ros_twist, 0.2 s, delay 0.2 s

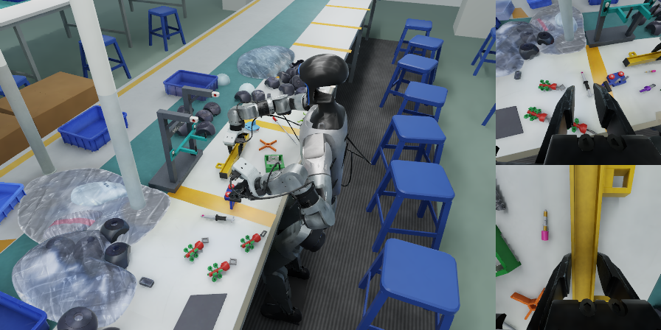R 337 -119 31, -3 22 -97, 100 -2 -3, 32. L 213 267 191, 79 -19 -59, -24 -97 0, 24. Camera -34 966 893, 22 -75 -63, -96 -28 0

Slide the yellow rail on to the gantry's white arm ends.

right_twist: {linear: {x: 0.006, y: -0.081, z: 0.111}, angular: {x: 0.06, y: -1.11, z: 0.11}}
right_gripper: {position: 0.000}
left_twist: {linear: {x: 0.000, y: 0.000, z: 0.000}, angular: {x: 0.00, y: 0.00, z: 0.00}}
left_gripper: {position: 0.024}
